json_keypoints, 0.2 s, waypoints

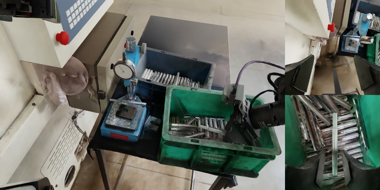R 293 -196 91, 20 68 -70, 96 -28 0, 35. L 275 257 427, 82 -1 -58, 1 -100 2, 87. Camera -78 37 617, 68 3 -73, 8 -100 3
{"right": {"points": [268.3, -277.7, 175.5, 266.3, -187.9, 91.3, 319.2, -203.5, 91.5]}, "left": {"points": [177.0, 257.5, 496.1, 275.5, 203.3, 428.1, 274.6, 310.2, 425.7]}}

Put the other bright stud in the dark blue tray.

{"right": {"points": [268.0, -278.3, 173.6, 267.7, -190.0, 88.5, 316.8, -204.5, 88.7]}, "left": {"points": [176.9, 257.5, 496.2, 275.5, 203.2, 428.4, 274.7, 310.1, 426.0]}}
